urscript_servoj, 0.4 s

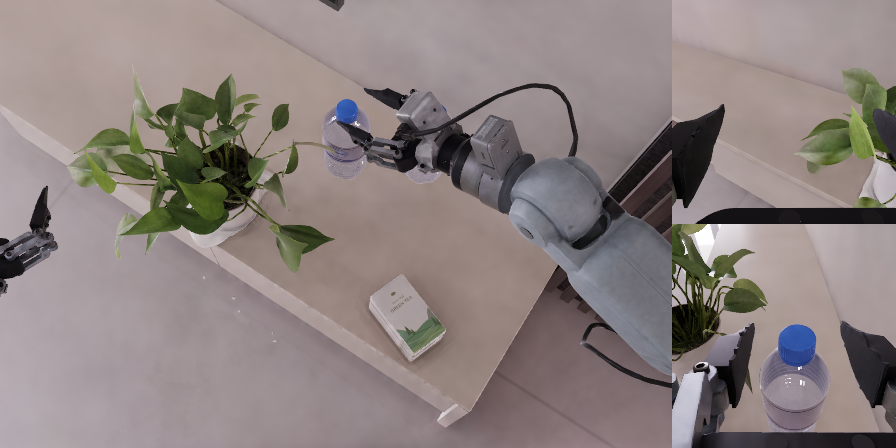R joints -35 43 -1 107 47 -31 -9, 593 -90 217, 70 61 -37, 66 -75 0, 55. L joints 73 -45 -51 -119 -49 34 8, 544 339 287, 93 -24 -28, -26 -97 0, 92. Camera 129 30 1197, 31 -6 -95, -20 -98 0
servoj([-0.6165, 0.7542, -0.0125, 1.8627, 0.8260, -0.5442, -0.1588]) # right
rq_move(102) # right
servoj([1.2790, -0.7914, -0.8828, -2.0801, -0.8536, 0.6011, 0.1400]) # left
rq_move(0) # left

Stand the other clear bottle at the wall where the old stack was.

servoj([-0.5714, 0.7718, -0.1005, 1.7957, 0.8226, -0.4865, -0.1509]) # right
rq_move(128) # right
